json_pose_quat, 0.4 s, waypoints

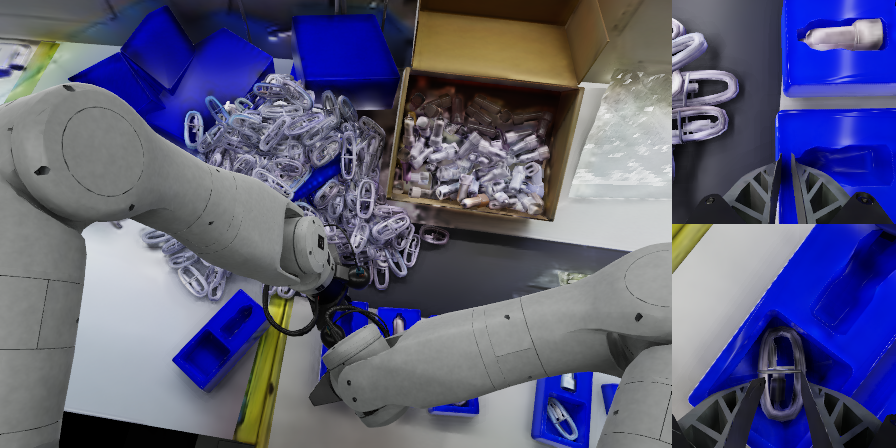R 235 -23 20, 13 11 -98, 65 -76 0, 29. L 354 -11 30, 2 -34 -94, -100 -7 0, 9. Camera 113 -25 838, 44 6 -90, 14 -99 0
{"right": {"position": [0.235, -0.023, 0.020], "rotation": [0.031, -0.934, -0.346, -0.083], "gripper": 0.029}, "left": {"position": [0.354, -0.011, 0.030], "rotation": [0.120, 0.720, -0.671, 0.127], "gripper": 0.009}}

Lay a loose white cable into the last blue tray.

{"right": {"position": [0.234, -0.023, 0.018], "rotation": [0.030, -0.931, -0.353, -0.083], "gripper": 0.042}, "left": {"rotation": [0.114, 0.723, -0.670, 0.128], "gripper": 0.000}}
